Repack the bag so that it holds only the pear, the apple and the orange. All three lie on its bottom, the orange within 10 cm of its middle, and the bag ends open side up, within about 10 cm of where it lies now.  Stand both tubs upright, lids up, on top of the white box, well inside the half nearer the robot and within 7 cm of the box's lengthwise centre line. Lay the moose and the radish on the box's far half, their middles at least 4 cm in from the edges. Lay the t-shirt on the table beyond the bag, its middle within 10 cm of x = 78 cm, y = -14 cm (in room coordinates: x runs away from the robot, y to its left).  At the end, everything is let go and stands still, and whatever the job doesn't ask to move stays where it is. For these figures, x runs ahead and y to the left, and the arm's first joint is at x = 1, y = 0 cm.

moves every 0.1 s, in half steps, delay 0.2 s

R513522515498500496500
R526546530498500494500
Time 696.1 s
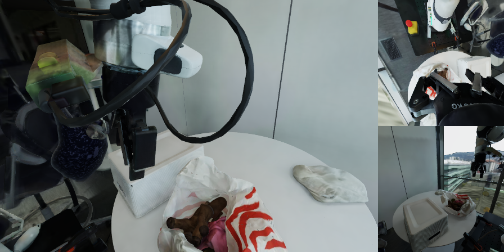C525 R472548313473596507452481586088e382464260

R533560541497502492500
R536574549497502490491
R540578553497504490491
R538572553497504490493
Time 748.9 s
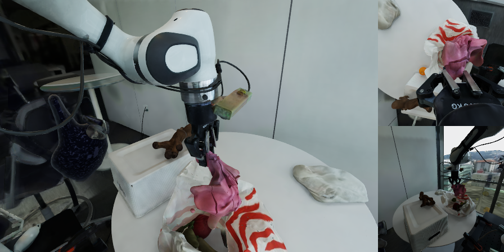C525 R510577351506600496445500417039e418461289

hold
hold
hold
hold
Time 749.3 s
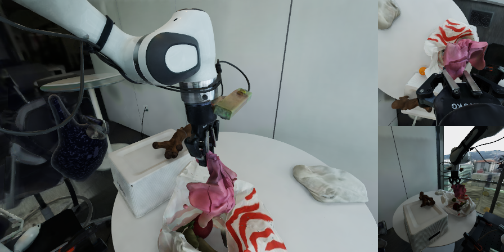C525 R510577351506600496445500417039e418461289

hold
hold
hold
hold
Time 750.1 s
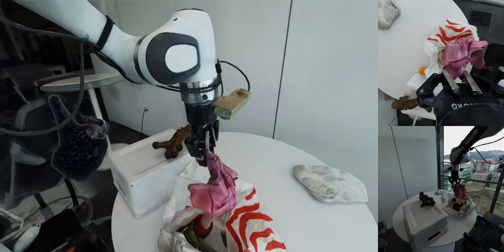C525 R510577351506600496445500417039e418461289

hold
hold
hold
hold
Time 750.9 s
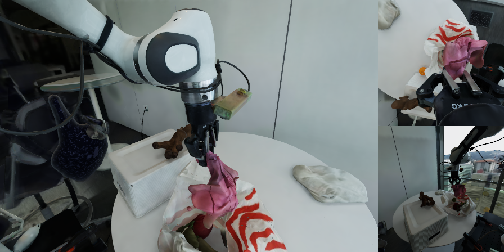C525 R510577351506600496445500417040e418461289

hold
hold
hold
hold
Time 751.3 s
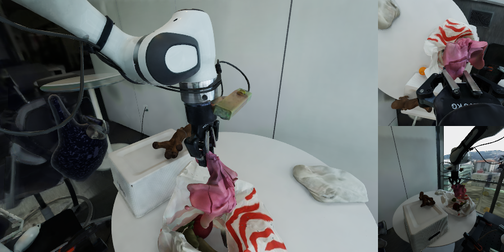C525 R510577351506600496445500417039e418461289

hold
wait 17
R523492518502500498490
R545486538504502496490
R566478553506502494490
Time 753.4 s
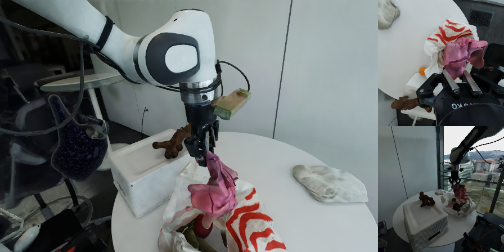C525 R509577351506600496445500417039e419461289

R585480563505500492490
R595484566503500492490
R599490564501498492490
R601496564501498492490
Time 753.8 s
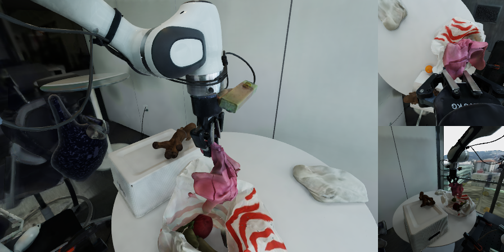C525 R515573359507600503443506418039e419462294

R601498566501498492490
R599500566501498492490
R599504566500498494490
R597508568500498494490
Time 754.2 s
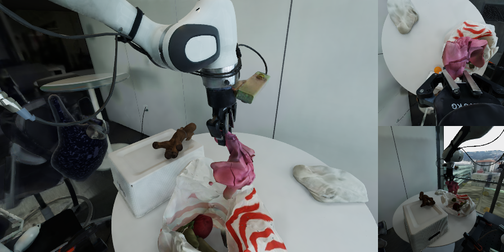C525 R527571368510599507442512419039e423466306

R595510568500498496490
R591516567500498496490
R591518569500498496490
R589522569500498498490
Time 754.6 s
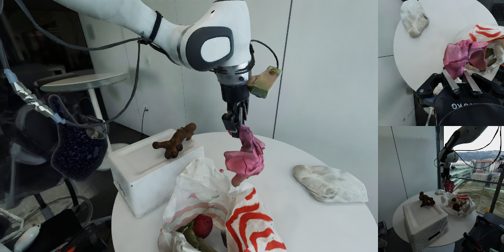C525 R539570377514598511442517421039e428472316

R585534569502498498490
R583546569504498498490
R579554568504496496490
R569570562
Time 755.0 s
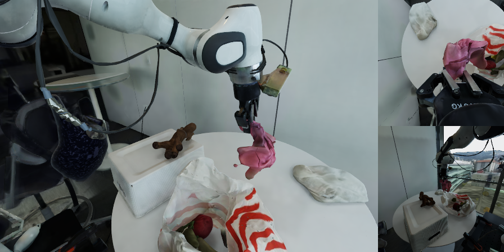C525 R550572386517597515441522422039e436480324

R562582557
R556590553
R545598544
R537602537
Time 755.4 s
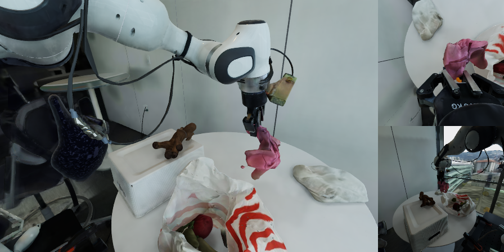C525 R558581393517597517441524423039e443489329

R530604532
R522606528
R518606526
R514606523
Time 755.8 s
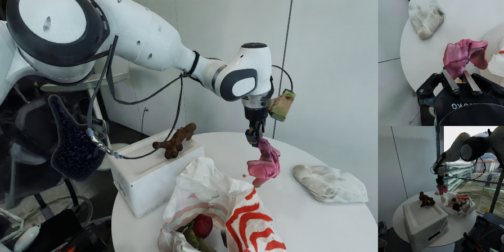C525 R561595397517597516441523423039e448498333

R510606527
R508604531
R506594531
R501592536
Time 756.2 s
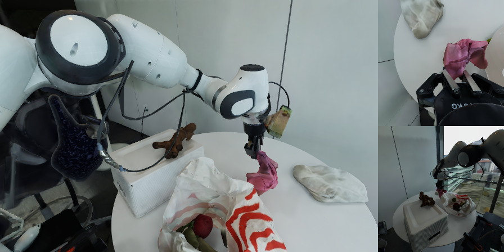C525 R561609399517597516441523423039e451506336

R495596542
R497580538
R495582538
R495580538
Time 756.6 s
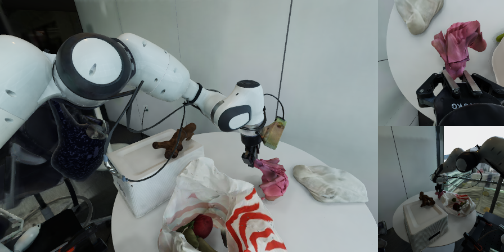C525 R560621402517597516442523422039e453513338

R493578536
R496562530
R498556526
R500550524
